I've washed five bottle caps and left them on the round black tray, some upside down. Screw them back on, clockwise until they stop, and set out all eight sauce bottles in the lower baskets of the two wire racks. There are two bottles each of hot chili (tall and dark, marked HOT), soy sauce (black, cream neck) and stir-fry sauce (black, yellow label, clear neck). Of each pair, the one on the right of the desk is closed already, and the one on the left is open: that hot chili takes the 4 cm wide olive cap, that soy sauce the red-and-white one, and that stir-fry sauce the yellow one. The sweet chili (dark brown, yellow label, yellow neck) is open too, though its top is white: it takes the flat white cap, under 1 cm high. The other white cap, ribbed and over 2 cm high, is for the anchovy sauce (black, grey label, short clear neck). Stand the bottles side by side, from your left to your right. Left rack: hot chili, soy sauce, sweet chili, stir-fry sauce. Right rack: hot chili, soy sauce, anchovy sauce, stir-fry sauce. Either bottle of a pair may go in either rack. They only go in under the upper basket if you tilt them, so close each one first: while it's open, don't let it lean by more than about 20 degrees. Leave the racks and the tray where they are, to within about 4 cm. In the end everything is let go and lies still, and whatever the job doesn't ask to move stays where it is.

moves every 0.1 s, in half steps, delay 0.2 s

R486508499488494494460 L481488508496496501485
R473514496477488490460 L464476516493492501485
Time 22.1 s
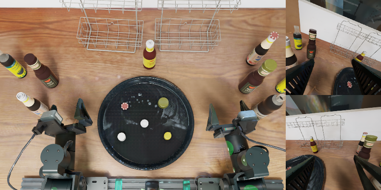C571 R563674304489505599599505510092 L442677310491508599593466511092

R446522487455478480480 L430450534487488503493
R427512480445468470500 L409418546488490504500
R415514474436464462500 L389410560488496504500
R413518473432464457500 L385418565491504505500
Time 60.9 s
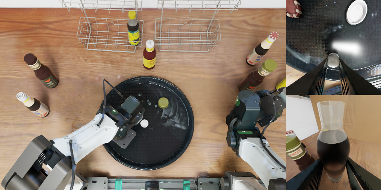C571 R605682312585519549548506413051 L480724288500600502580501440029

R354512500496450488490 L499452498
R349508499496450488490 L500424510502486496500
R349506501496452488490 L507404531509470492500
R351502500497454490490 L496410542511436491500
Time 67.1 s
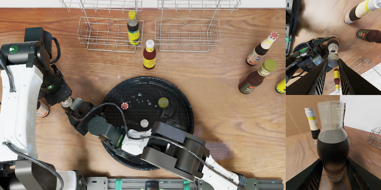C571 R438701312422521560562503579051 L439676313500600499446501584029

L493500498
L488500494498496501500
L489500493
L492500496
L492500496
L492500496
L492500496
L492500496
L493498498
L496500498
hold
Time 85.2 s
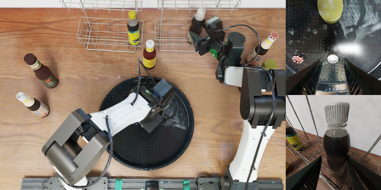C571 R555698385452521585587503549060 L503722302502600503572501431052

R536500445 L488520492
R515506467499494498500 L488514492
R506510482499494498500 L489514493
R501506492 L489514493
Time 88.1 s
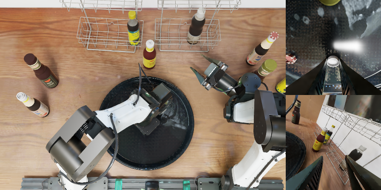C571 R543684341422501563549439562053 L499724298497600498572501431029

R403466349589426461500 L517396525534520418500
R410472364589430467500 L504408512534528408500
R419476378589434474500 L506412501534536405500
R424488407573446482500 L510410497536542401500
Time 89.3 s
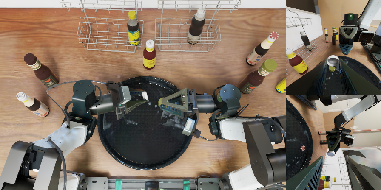C571 R515676305400500501500400503053 L504678311598505517517504401029

R489490512 L528492477482524494500
R490490510 L521488491486514499500
R495494507 L514484499496508498500
R498498504 L504484505
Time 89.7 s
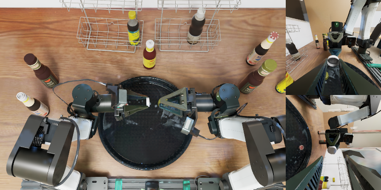C571 R514676306400500501500400502053 L507678306600499501501498400029

L504486505
L504486505
L504486505
L503488503
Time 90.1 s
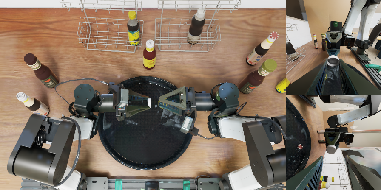C571 R514675306400500502500400502053 L507678306600499501501497400029

L503492500
L502496499
hold
hold
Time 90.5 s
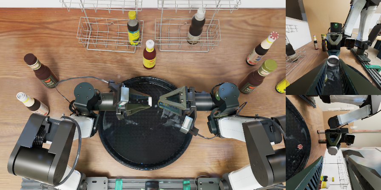C571 R514675306400500502500400502053 L507676306600499500500497400029

hold
R484508500
R470514501497500500500
R465516505
R471516508
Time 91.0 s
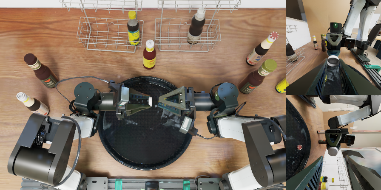C571 R511675305400500500500400502053 L507676306600499499499497400029

R478506510
R482500510501504502500
R489500509
R495504507
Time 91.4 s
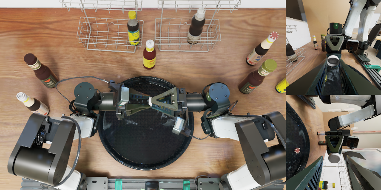C571 R507676306400500500500400502053 L507676306600499499499497400029

R499508506
R499508506
R500508503
R500506503
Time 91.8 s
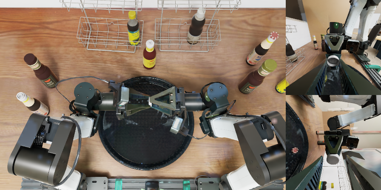C571 R506676306400500501500400501053 L507676306600499499499497400029

hold
hold
hold
hold
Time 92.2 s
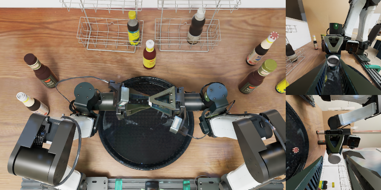C571 R506676306400500502500400502053 L507676306600499499499497400029

hold
R500500500500500500473
R500500500500500500473
R500500500500500500487
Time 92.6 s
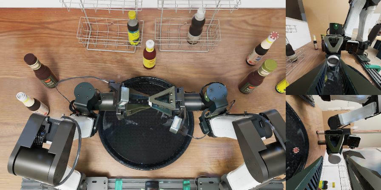C571 R506676306400500502500400502039 L507676306600499499499498400029

hold
hold
hold
R502502499499500498507 L500498500500500500512
L500498500500500500512
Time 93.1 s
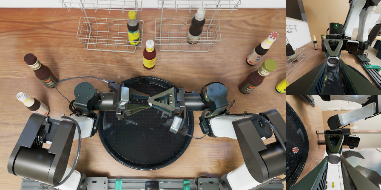C571 R506676307400500502500400502030 L507676306600499499499497400031

L500498500500500500508
R502496499
R522496498 L477500500
R543496499502502499500 L454502501
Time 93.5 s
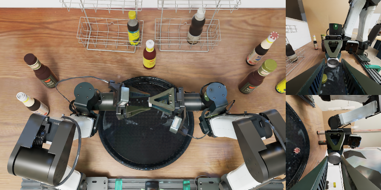C571 R506677307400500502500400503030 L507676306600499499499498400041

R569500503485518491500 L449508510497486503540
R588504506471534483500 L454518514491476502540
R603496512466550471500 L472538541490452503519
R610492527470562460500 L481558575488428504500
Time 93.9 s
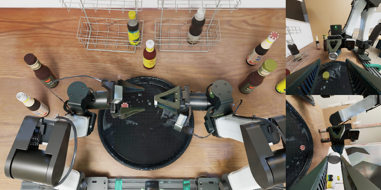C571 R514679308401507510495403522030 L502675308600499504504499400080

R619482545479566445500 L487582621485400510500
R626472560483564434500 L488602654481382515500
R639476563477558424500 L483610666480376519500
R650482558467554418500 L472604669484372521500
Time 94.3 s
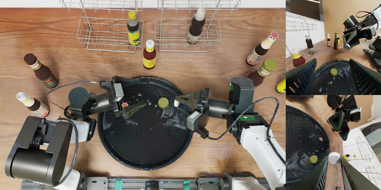C571 R534678310418546534484423562030 L503686324589505545545493411080

R662486554461548413500 L471578658490388519500
R672492546452546413500 L470564638493404516500
R678494538448538414500 L472548605493432511500
R680494531448534416500 L479538576494456505500
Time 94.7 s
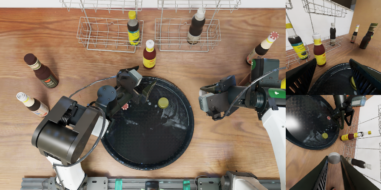C571 R555674316454584530476456586030 L505696347558513580581497442080

R664496524454524427500 L480534542493474503500
R646496515461518436500 L485532520491486502500
R611494510473510455500 L489532506491492502500
R585494506481506467500 L491532502491494502500
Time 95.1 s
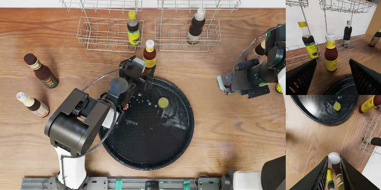C571 R575673320486599510477487597030 L504697354547513587588499453080

R554496503489504480500 L493532501491494502500
R532500502496502488500 L493532501491496502500
R518500500 L496526501493498501500
R513500500 L497514500
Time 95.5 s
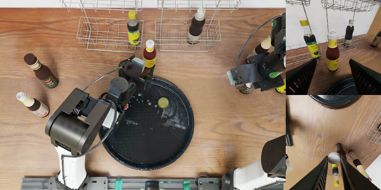C571 R583673321500600502479498598030 L503699355545515588589498454080

R510500500 L498506501
R508500501
R508500501
R506502501
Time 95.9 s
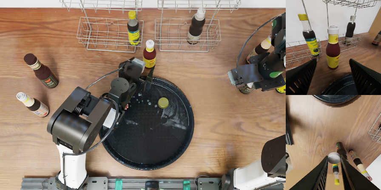C571 R584673321501600502479498598030 L503701355545517588589497455080

hold
hold
hold
hold
